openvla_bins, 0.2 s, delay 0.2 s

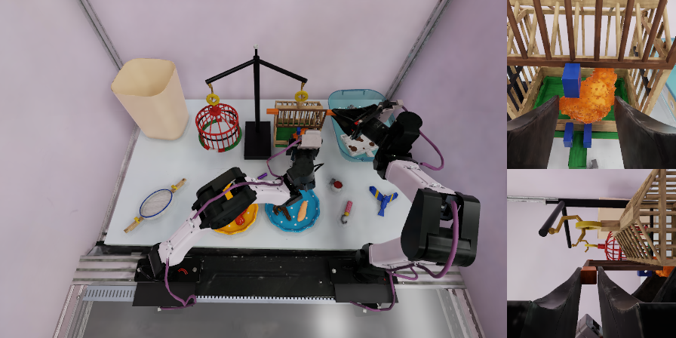R 252 -170 741, -60 -69 40, 3 49 87, 14. L 160 -112 842, 3 -92 39, 100 1 -3, 51. Camera 849, -3 -51 -86

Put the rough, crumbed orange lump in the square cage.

128 128 128 128 128 128 0 128 124 130 128 129 128 31
